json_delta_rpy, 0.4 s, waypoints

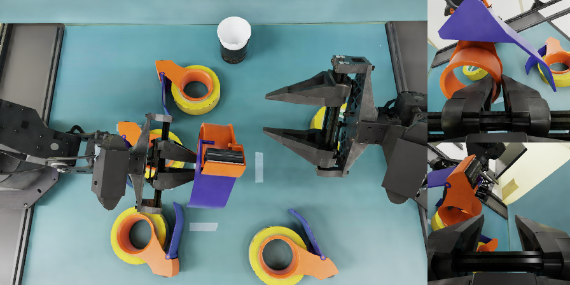R 10 -72 310, 13 98 -12, 71 0 70, 42. L -42 30 212, -5 -97 -24, -93 14 -34, 6. Camera -135 -4 679, 28 4 -96, 1 -100 -4

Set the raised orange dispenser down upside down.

{"right": {"position": {"x": -56.1, "y": -43.7, "z": 5.5}, "rotation": {"roll": -10.5, "pitch": 22.9, "yaw": 10.0}, "grip": 0.70}, "left": {"position": {"x": -7.4, "y": -16.2, "z": -45.2}, "rotation": {"roll": 27.8, "pitch": 1.2, "yaw": -2.5}, "grip": 0.00}}
